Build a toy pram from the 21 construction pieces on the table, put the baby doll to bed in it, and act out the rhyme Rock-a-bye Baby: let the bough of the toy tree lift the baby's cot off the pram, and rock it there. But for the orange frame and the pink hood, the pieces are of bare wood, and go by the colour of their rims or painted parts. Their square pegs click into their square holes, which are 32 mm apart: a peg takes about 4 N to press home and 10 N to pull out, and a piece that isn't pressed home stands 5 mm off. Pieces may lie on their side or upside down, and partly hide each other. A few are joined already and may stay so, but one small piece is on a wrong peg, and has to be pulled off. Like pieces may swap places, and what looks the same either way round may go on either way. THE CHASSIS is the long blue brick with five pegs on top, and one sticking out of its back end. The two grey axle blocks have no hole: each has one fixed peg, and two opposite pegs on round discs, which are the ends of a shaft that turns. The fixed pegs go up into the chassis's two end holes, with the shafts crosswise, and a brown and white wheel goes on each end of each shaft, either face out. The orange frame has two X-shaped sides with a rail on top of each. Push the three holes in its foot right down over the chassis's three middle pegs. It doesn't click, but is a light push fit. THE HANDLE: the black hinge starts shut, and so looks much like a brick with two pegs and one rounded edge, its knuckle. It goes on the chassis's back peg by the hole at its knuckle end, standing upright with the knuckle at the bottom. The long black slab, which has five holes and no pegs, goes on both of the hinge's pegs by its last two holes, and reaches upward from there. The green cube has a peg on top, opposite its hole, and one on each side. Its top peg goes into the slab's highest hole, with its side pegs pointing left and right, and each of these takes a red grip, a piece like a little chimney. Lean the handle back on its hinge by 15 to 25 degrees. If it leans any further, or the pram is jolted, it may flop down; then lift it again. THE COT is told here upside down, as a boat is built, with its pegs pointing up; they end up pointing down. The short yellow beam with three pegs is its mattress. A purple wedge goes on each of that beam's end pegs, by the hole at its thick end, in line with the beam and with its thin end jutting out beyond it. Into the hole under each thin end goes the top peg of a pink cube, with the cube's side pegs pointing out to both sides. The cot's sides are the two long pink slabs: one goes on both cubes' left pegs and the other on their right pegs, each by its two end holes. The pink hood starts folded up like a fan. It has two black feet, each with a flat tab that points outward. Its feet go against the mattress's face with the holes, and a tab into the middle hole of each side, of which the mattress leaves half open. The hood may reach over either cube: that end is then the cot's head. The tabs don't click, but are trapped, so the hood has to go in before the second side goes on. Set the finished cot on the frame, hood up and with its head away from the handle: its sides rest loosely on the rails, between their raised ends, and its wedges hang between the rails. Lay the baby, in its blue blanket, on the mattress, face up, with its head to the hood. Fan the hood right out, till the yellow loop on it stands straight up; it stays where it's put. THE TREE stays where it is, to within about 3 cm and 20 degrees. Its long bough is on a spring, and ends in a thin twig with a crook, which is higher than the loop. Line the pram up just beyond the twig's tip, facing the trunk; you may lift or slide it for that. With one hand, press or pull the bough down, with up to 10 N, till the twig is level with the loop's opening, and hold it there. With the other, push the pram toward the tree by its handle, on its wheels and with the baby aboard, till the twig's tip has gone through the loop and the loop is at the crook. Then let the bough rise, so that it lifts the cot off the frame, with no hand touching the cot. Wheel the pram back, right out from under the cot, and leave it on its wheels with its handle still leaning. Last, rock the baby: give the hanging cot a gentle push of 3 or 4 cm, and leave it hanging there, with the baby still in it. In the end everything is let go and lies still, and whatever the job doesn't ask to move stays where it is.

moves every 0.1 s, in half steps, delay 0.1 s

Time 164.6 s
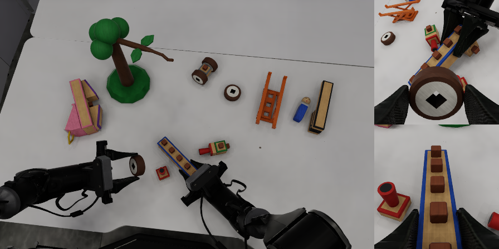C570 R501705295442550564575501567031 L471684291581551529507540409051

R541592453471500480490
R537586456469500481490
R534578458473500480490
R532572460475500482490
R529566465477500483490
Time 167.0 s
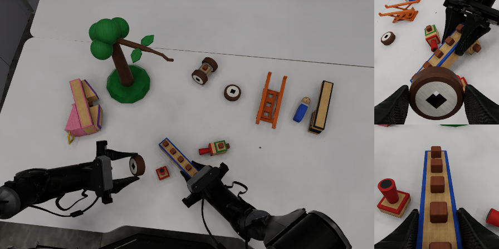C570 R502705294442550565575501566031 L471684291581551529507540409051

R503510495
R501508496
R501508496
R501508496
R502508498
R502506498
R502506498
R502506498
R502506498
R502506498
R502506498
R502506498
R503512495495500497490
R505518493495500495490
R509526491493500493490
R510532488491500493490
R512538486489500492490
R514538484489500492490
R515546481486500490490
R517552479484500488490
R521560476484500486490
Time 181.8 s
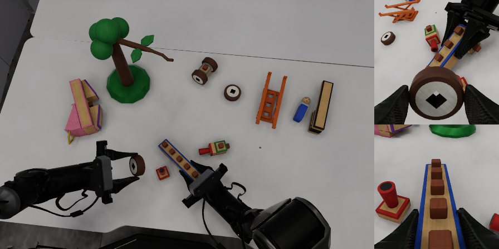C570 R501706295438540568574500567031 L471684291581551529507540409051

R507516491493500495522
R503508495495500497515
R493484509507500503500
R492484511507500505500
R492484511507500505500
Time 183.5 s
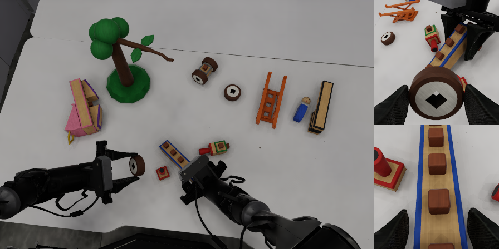C570 R503711292459579545575501566052 L471684291581551529507540409051

R479478518490500489500
R477482522485500496500
R476484524479500497500
R477486520484500501500
R487484518494502503500
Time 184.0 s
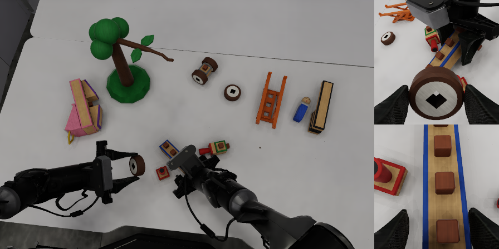C570 R501711293468589533575502567052 L471684291581551529507540409051

R491484518
R491482520505502505500
R489482520507502505500
R489482522507502507500
R491484518507502505500
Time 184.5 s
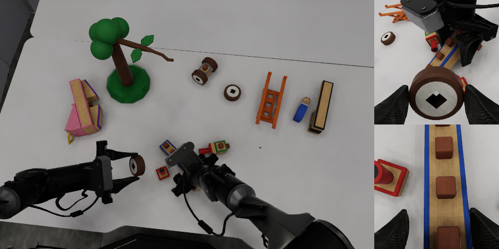C570 R500711293469590530575504566052 L471684291581551529507540409051

R494488513507502505500
R496490511
R497492507
R498496502
hold
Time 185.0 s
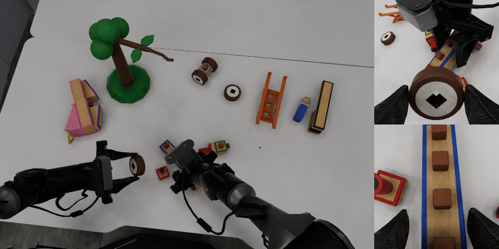C570 R499710295467589533575504566052 L471684291581551529507540409051

hold
hold
hold
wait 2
R498494502502498502500
R497488509507498503500
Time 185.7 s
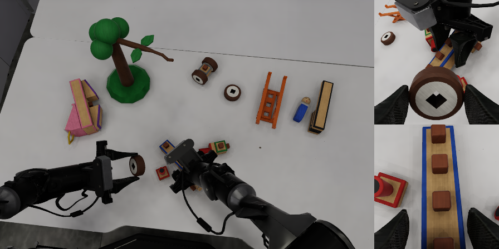C570 R499709296467588533575504566052 L471684291581551529507540409051

R496484511509496503500
R498486512509498503500
R499492508507498503500
R501496504
R502500502500500500467
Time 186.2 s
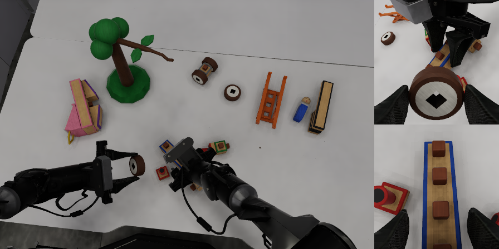C570 R498707297464586537574502567052 L471684291581551529507540409051

R504500501500500498467
R504502501500500498480
R502502500500500498489
R502502500500500500489
R502502500498500500489
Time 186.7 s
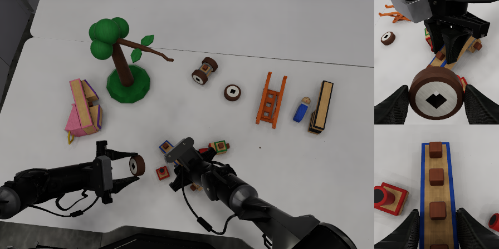C570 R498706298464585538574502567031 L471684291581551529507540409051

R502494500
R502488500
R500474498
R498462500500498500490
R494450503
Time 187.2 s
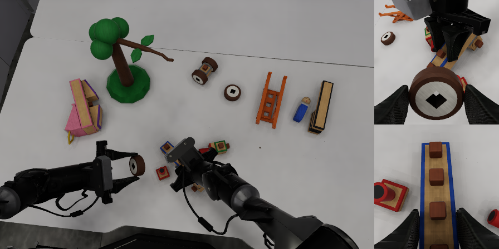C570 R499705297464586536574503567031 L471684291581551529507540409051

R490446504
R492460503
R492476503
R492486501
R492490501
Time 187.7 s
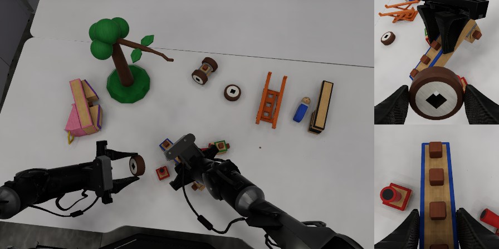C570 R499699297465586536574503567031 L471684291581551529507540409051

R492488503
R490488504
R492490503
R494494503
R498496500
hold
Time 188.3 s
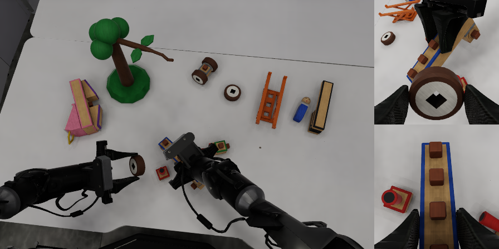C570 R499698298464586537574502567031 L471684291581551529507540409051

hold
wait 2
R499484504498504502490 L506486501508512499490
R498466511499510506490 L512472502516522497490
R487456522495524519490 L517462503522530497490
R479456532492534528490 L521458503524534496490
